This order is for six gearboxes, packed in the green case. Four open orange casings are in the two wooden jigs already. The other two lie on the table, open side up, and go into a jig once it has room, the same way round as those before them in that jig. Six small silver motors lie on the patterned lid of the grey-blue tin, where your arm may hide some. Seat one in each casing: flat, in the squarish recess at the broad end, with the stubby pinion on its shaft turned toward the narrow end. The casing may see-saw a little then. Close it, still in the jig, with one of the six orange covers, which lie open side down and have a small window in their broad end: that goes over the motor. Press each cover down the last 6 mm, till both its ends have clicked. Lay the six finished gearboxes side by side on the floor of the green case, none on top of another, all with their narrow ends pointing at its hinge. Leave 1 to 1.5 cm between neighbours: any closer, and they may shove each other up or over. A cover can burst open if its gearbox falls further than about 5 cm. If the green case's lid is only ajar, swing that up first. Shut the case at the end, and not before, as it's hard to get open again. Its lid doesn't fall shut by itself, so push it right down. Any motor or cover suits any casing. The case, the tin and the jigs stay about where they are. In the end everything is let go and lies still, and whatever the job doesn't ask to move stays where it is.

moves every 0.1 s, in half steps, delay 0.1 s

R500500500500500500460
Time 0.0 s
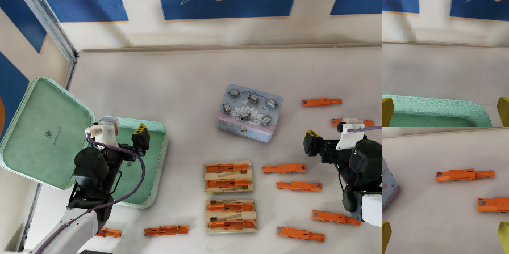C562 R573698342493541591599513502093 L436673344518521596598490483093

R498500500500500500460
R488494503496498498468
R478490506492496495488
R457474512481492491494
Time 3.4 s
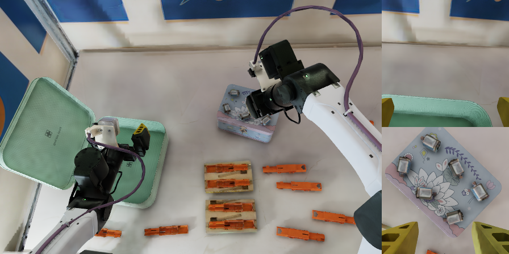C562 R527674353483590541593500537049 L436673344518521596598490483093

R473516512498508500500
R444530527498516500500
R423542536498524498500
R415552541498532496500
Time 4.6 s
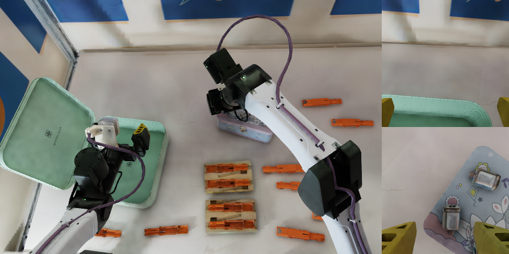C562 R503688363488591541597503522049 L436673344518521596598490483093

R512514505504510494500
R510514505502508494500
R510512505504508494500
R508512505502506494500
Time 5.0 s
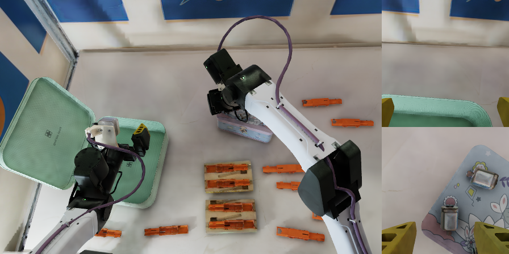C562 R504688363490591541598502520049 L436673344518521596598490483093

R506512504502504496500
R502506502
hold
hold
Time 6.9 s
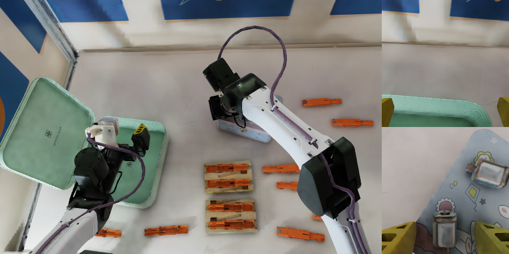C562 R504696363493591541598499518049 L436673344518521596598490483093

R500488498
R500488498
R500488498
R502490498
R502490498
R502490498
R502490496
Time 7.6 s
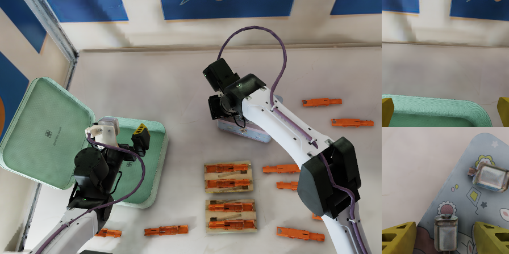C562 R504696364493590542598499518049 L436673344518521596598490483093

R502490496
R502484494
R504478494
R504476494
R504474494
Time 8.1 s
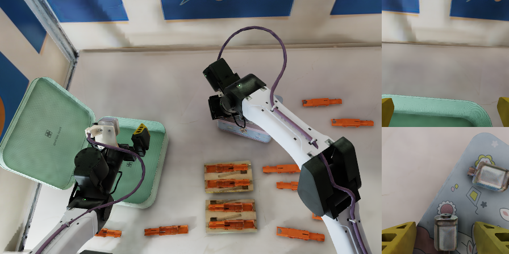C562 R504696363493591542598499518049 L436673344518521596598490483093

R502478494
R502482496
R502484496
R500486496
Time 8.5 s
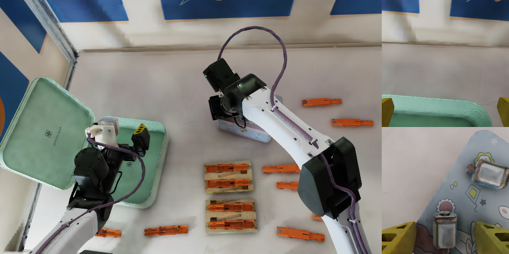C562 R505696363493591541598499518049 L436673344518521596598490483093

R500488498
R498486500
R498486500
R498486500
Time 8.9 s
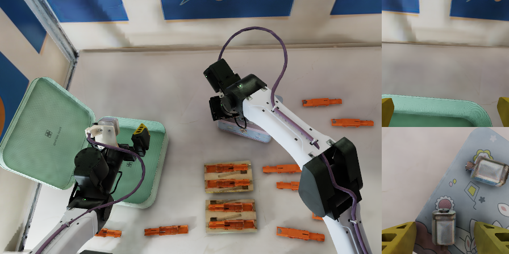C562 R505696362493591541598499518049 L436673344518521596598490483093

R498486500
R498486500
R498488500
R498488500
R498492500
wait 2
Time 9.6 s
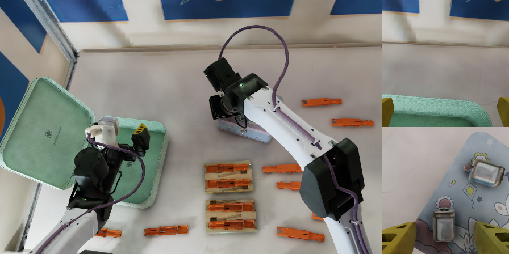C562 R505695363493590542598499518049 L436673344518521596598490483093

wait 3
R498502502
R498504502
R496504502
R496504502
R496504502
R498504504
R498504504
R498504504
R498504504
R498504504
R498504504
R498506502
R500510500
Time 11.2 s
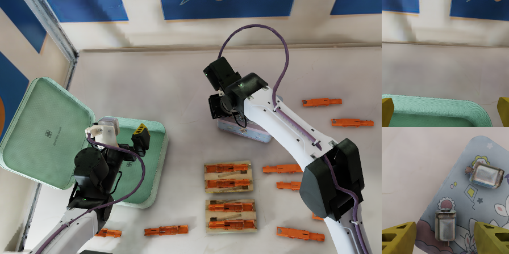C562 R504694363492590543598500519049 L436673344518522596598490483093

R500512498
R502512498
R502512498
R502512498
R502512498
R502512498
R502512498
R500512498
R502512498
R500512498
R500510498
R500510500
R500506500
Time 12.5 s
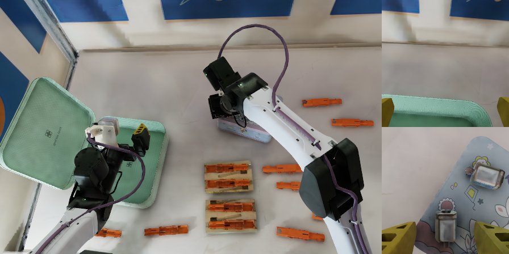C562 R504695363492590542598499519049 L436673344518522596598490483093

hold
hold
hold
hold
R500498500500498500464
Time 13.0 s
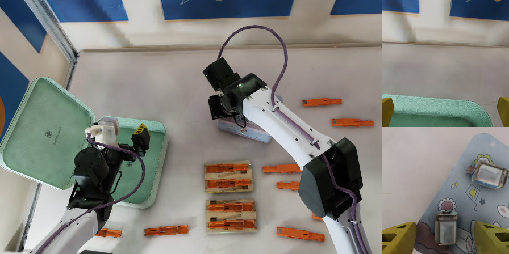C562 R504695363493590542598499519049 L436673344518522596598490483093

R500498500500498500464
R500498500500500500481
R502498500500500500495
R502498500500500500495
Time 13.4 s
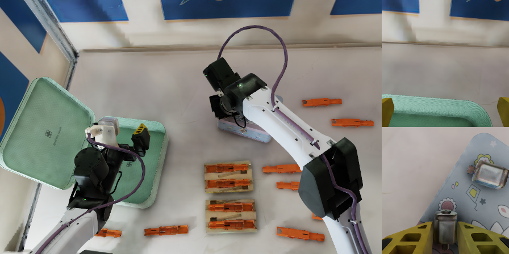C562 R504695363492590542598500519019 L436673344518522596598490483093

R502498500500500500495
R502498500500500500505
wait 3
R500498500
R500496500
R500474500
R500452500
R500440498500496500500
R498442494500494498500
R495476466493474491500
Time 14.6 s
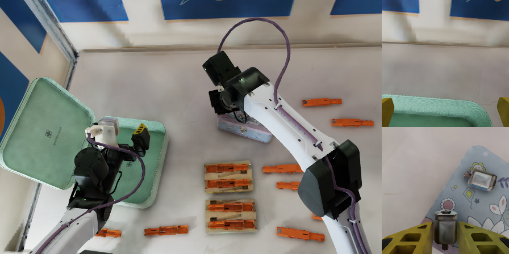C562 R503687363491590543598500520019 L436673344518522596598490483093

R490504445487456483500
R478526407480424478500
R464522380480398476500
R455510359482374481500
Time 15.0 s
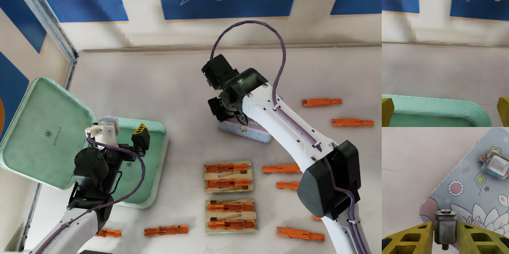C562 R503695354492595530589493546019 L436673344518522596598490483093

R446492352483360491500
R448500352486358497500
R451496365488362505500
R461488393495386512500
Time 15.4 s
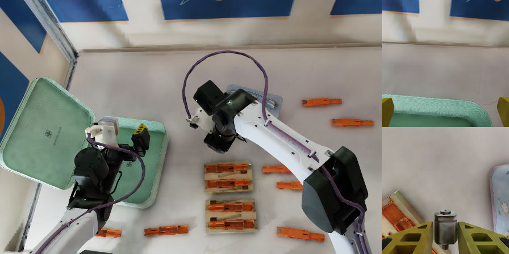C562 R497702331485599507541499591019 L436673344518522596598490483093

R466476421499408518500
R474474452503440518500
R478474476507462517500
R479470490509480515500
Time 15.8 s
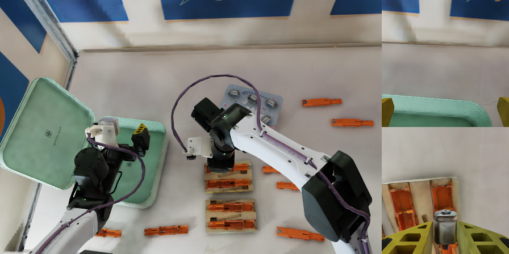C562 R496705322481598496506505600019 L436673344518522596598490483093

R481462493509488513500
R482456497509492513500
R484456495507494511500
R486456495507496511500
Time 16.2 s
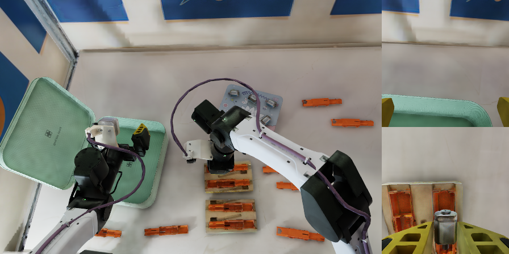C562 R495706322480598496503504600019 L436673344518522596598490483093

R486456495507496511500
R488460495505496510500
R492474497502498506500
R496494498
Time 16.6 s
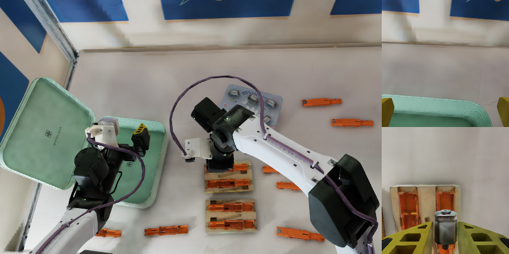C562 R493700321475597499501501600019 L436673344518522596598490483093

R500504500
R500504500
R500504500
R500504500
R500504500
hold
R500504500
hold
R500504502
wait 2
R502506500
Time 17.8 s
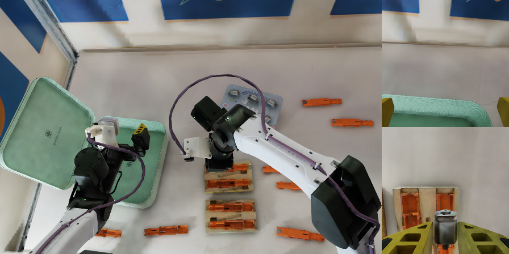C562 R493699322475597500501501600019 L436673344518522596598490483093

R504508498
R502508498
R502508498
R502508498
R500514500
R500520500
R498530500
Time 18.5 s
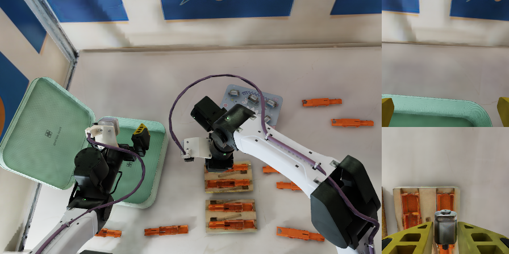C562 R493700321476597499501502600019 L436673344518522596598490483093

R498536500500498500500
R496542500
R496546500
R496538500
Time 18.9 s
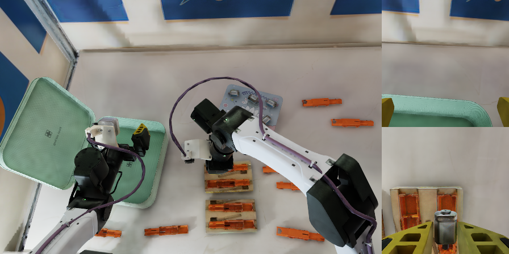C562 R493704321477597497501503600019 L436673344518522596598490483093

R496530500
R496522500
R496520500
R498518500
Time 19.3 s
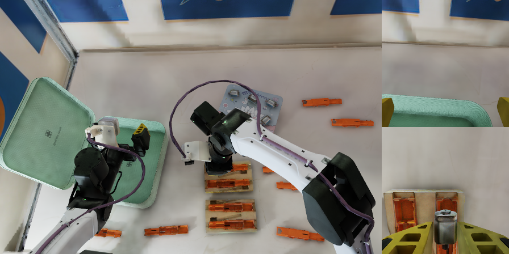C562 R493705321476597498500502600019 L436673344518522596598490483093

R500518498
R500518498
R500518498
R500516498
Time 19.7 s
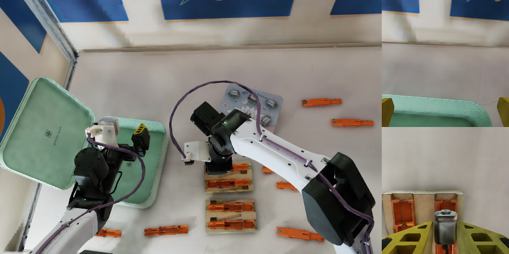C562 R493707321476597498500502600019 L436673344518522596598490483093

R498510500
R498506500
R498504502
R498506500
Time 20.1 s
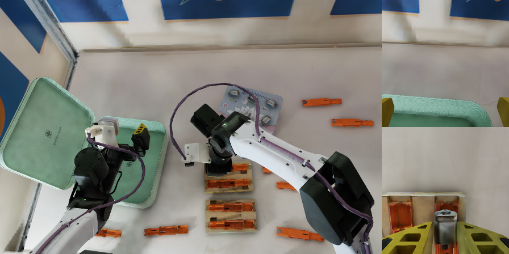C562 R492708321476597498500502600019 L436673344518522596598490483093

R500506498
R500508498
R500508498
R500506498
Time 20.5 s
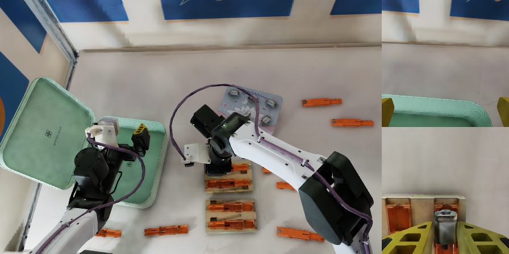C562 R492709321476597498500502600019 L436673344518522596598490483093

R500504498
R498502498
R498502498
R498502498
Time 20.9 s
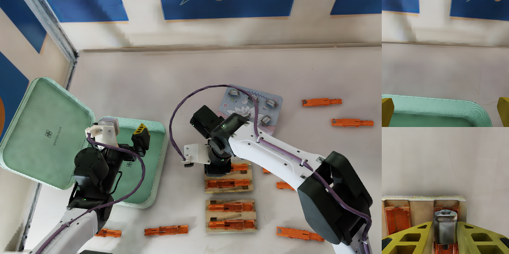C562 R492710321476597498500502600019 L436673344518522596598490483093

R498502500
hold
R500502500
R500502500
R502504500
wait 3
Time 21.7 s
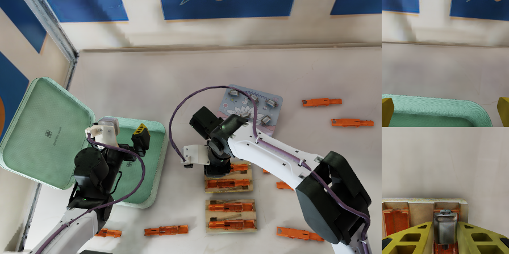C562 R492710321476597498500502600019 L436673344518522596598490483093

hold
R502500500500500498514
R502500500500500498513
R502500500500500498509
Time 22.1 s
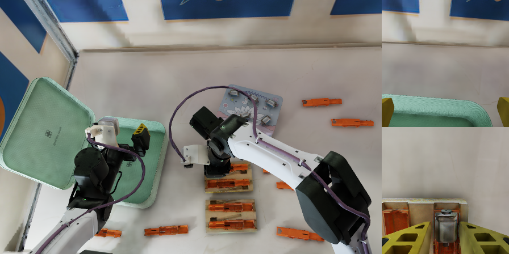C562 R492711321476597498500502600031 L436673344518522596598490483093

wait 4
R498498502
R500488500
R502478498
R504452498500500498500
R504426498
R506408498500500498506
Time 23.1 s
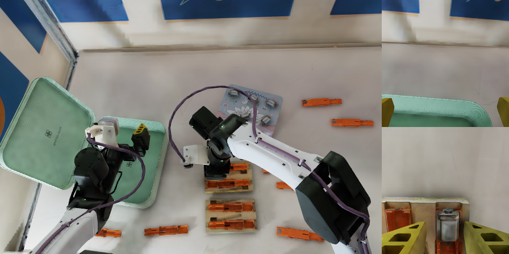C562 R491708321476597498499502600031 L436673344518522596598490483093

R511408491498502498506
R530434476
R543454464498504496500
R570464442500506496500
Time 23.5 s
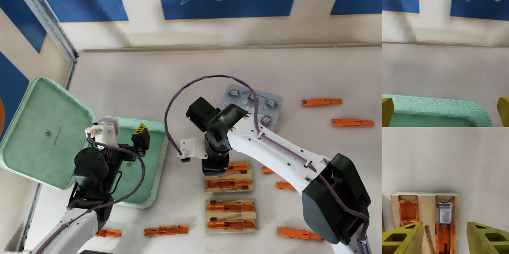C562 R492702320478597496499504600036 L436673344518522596598490483093

R591464428504510500500
R608460421508514503500
R612462427515516507500
R615470429517518507500
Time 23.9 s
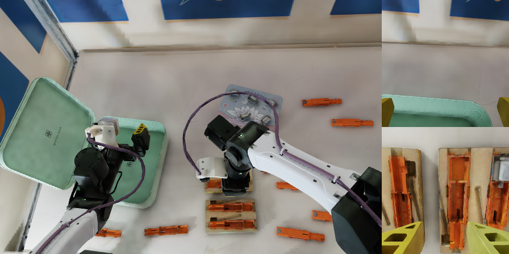C562 R508702303482598492501509600036 L436673344518522596598490483093

R621480430517520507500
R623486428514520505500
R624490424514520505500
R618492426514518503500
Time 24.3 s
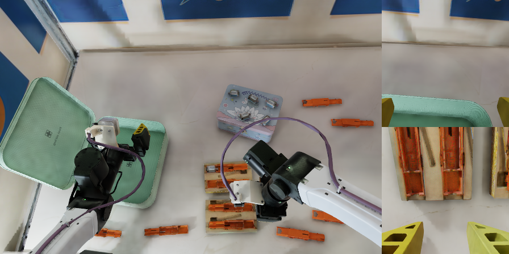C562 R528702287481598495509507599036 L436673344518522596598490483093

R614496427512518501500
R594502442510514499500
R578510450504510498500
R552518468502504496500
